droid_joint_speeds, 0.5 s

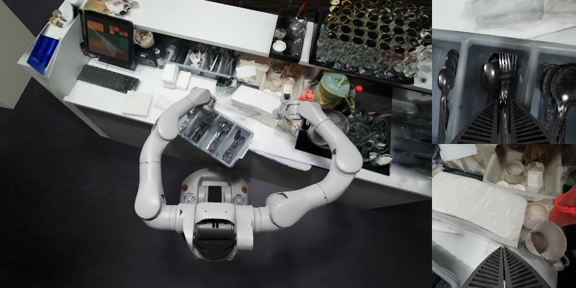R joints 47 -67 -125 -97 134 -46 -38, 608 -349 213, 42 0 -91, -1 -100 -1, 0. L joints -27 7 121 -50 -143 62 31, 599 60 98, 15 3 -99, -41 -91 -9, 18. Camera -49 8 1393, 37 -1 -93, 2 -100 1

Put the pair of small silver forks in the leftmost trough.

[0.00, 0.00, 0.00, 0.00, 0.00, 0.00, 0.00, 1.00, 0.00, -0.06, 0.11, 0.05, 0.00, -0.03, -0.11, 0.85]
